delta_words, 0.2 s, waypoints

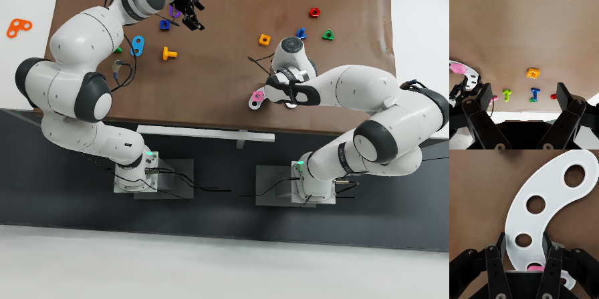R 213 1164 506, 0 100 -1, 1 -1 -100, 52. L -84 969 715, 55 83 1, -1 0 100, 84. Camera 1178, 0 98 20, 100 0 0

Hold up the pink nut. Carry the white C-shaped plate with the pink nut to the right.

R down 8 near 7 tipaway 1 close 40 L right 0 close 1
